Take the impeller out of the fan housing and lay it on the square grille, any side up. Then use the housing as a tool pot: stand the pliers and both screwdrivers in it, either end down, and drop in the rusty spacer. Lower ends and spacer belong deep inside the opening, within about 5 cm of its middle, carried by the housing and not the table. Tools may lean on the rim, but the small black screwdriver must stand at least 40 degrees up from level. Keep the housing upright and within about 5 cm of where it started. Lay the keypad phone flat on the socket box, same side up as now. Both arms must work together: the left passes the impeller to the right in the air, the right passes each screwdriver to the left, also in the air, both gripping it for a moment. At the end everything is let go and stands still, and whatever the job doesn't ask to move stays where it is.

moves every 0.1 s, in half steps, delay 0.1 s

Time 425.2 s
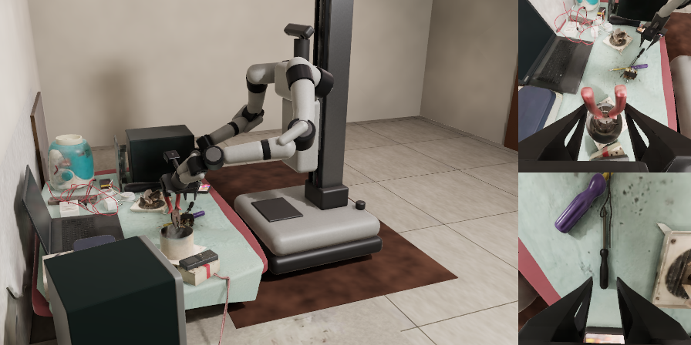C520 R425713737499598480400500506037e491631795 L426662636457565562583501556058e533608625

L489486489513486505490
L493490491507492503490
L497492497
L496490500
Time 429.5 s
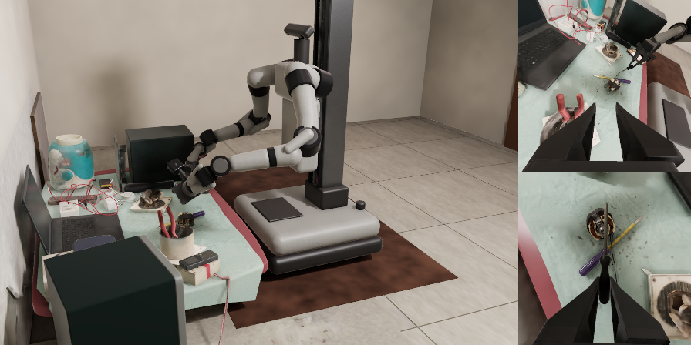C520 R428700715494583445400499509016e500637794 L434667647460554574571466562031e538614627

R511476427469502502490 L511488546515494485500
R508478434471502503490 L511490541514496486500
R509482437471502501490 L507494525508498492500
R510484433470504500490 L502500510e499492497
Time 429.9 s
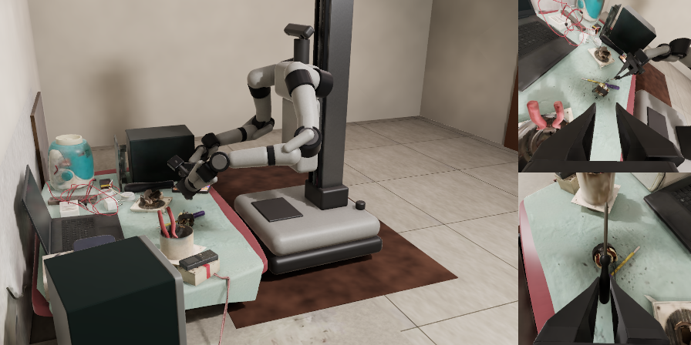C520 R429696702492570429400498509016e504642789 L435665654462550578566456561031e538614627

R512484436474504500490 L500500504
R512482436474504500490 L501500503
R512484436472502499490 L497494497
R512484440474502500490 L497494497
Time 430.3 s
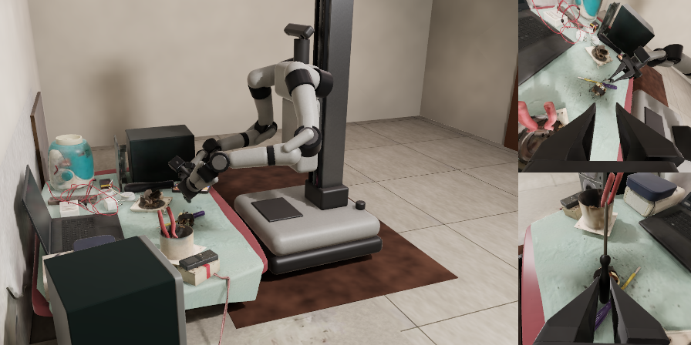C520 R429692690489556418401498512016e506645783 L436666656464550578566454560031e538614626

R511490459483502499490 L496496498
R509490467486502498490
R508492471486502498490
R510492472487500499490e499502491
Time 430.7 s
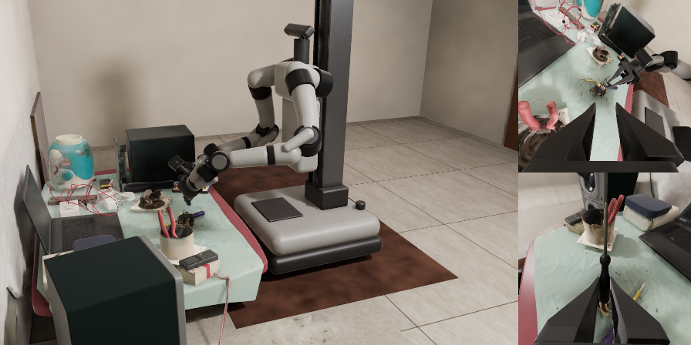C520 R430690683488548413401498513016e508647778 L436666655463550578566455560031e538613626

R508494475489500500490e497500492
R506494481492500499490
R501492483492502499490
R500488478491502501490
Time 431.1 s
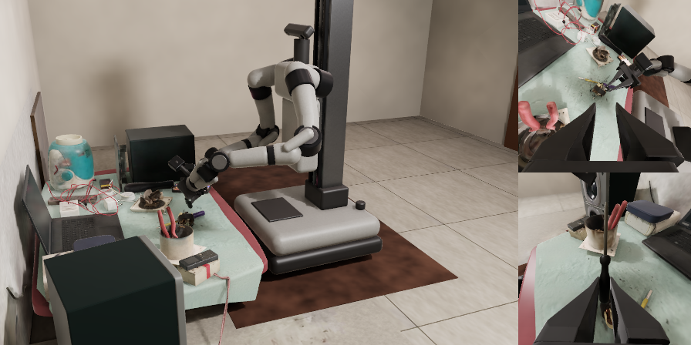C520 R432691680488543411401499513016e508648777 L436666655463550578566455560031e538613626

R502490479491500501490
R502492484492500499490
R502492490
R503494493
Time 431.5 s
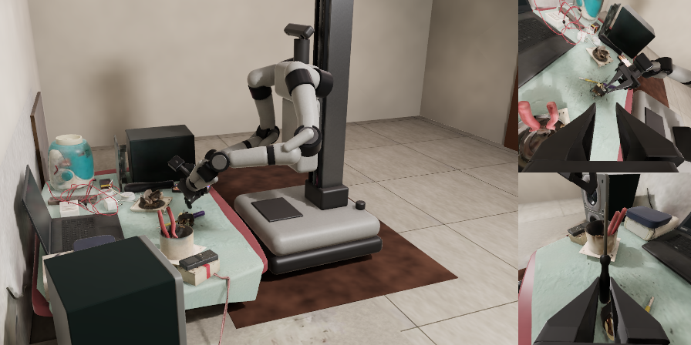C520 R432690677488540409401500513016e508648775 L436666655463550578566455560031e538613626

R502494494
R502494494
R502494494
R502494494
R501496498
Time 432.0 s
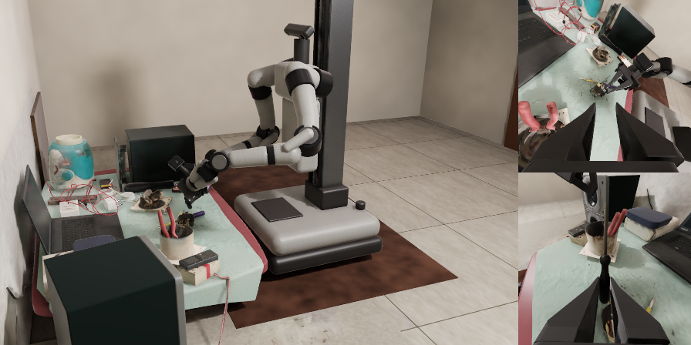C520 R432690677488539409401500513016e508648775 L436666655463550578566455560031e538613626

R498496499
hold
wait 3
R500500500500500500504 L492510518
L483522536
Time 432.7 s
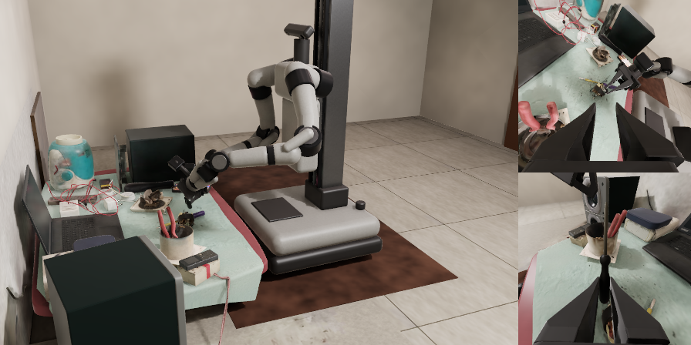C520 R432690677488539409401500513016e508648775 L435666655462550578565455561031e537614627

L479532550
L480536552
L482532544
L484530539
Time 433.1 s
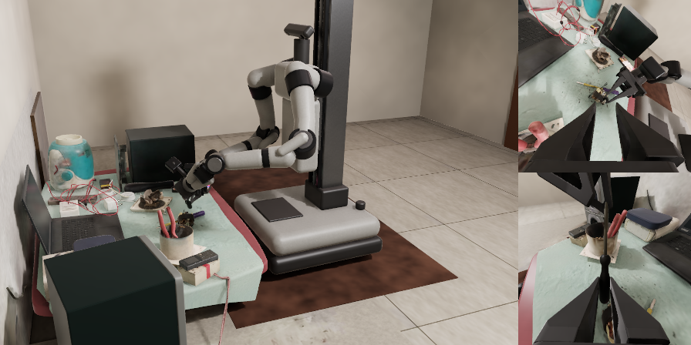C520 R432690677488539409401500513016e508648775 L431670665462550578566455560031e534617630

L493520523501500498494
L499512508501500498494
L503506499498500499489
L503506497498500499489
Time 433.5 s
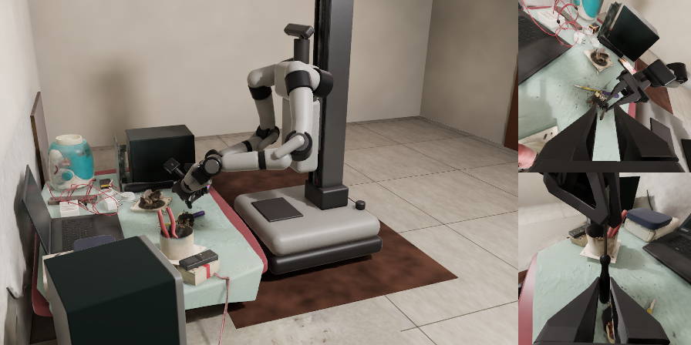C520 R432689677488539409401500513016e508648775 L429672668462549579566454560024e532619632

L503504499498500499489
L502506501498500499491
L502504501498502499493
L504504502501502498495
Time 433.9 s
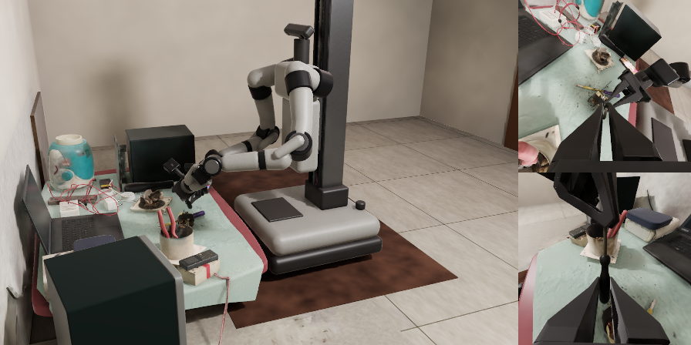C520 R432689676488539409401501513016e508648775 L429673667462550577565455561005e532619632

L503502503501502498495
L504502502
hold
L502502501500500500504
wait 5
R500500500500500500534
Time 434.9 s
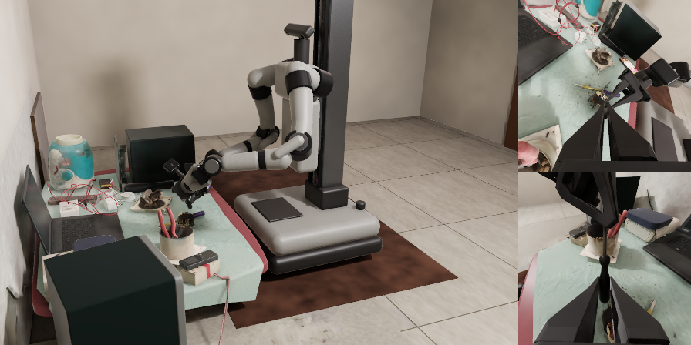C520 R432689676488539409401501513016e508648775 L429673667462550578565455561004e532619632

R500500500500500500534
R500500500500500500525
R500500500500500500506 L495494496
L495494496
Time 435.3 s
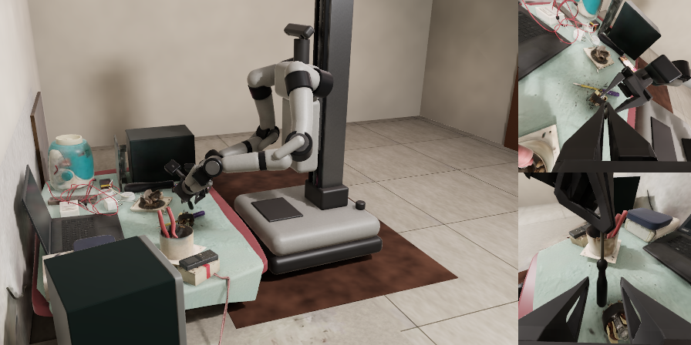C520 R432689676488539409401501513049e509648775 L430674668463550578565454560004e532619632

L497496497
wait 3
R505492530502504501500 L498474488
R509484558503506499500 L497450475
R508488560503506499500 L493448471
R512516555509514495494 L490456457490500502500
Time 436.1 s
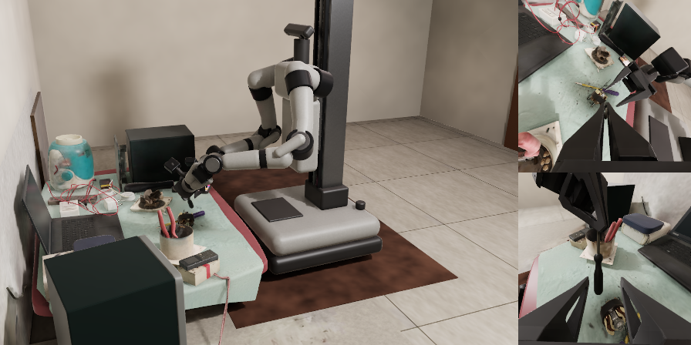C520 R431685683484538409401499516049e512648779 L429668664462551577565455562004e533617630

R512520548510520491494 L495468444487502501500
R509516551509524493494 L496472431482502501500
R505520545511524494500 L491478423478500502500
R507524535509524493500 L490490420476500501500
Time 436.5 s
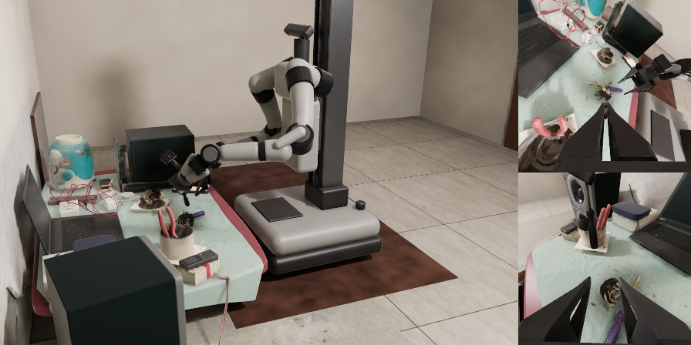C520 R432688692473545415405502532042e519648783 L428663653463558572566462565004e532611627

R505526530509524493500 L493496419476500501500
R502516520506516496500 L494496452486500503500
R500514520508516497500 L494494452486500503500
R498516525510522498500 L493496439480502502500
